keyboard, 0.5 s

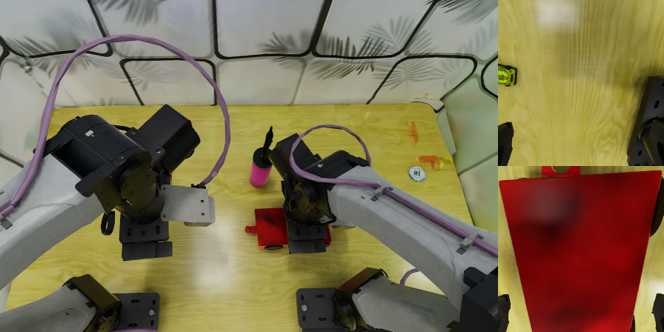R 133 642 158, 0 100 -1, 6 -1 -100, 90. L -125 529 132, 0 100 0, 10 0 -99, 89. Camera 700, 5 91 40, 100 -5 0

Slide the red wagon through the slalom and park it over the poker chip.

R> d1 f18
